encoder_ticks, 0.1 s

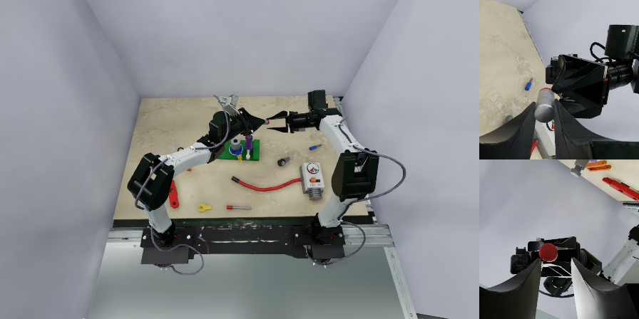R joints 5 101 83 -39 -55 92, 390 -117 251, 25 85 -47, -85 -4 -52, 31. L joints -38 102 67 31 11 -49, 393 -76 259, 65 -76 -6, -45 -45 77, 20. Camera -163 8 966, 48 0 -88, -1 -100 -1
2104,3199,2996,1604,1420,3092,31,1618,3204,2814,2401,2177,1485,20

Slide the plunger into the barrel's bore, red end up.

2114,3205,3000,1635,1436,3111,31,1618,3204,2814,2400,2177,1485,7
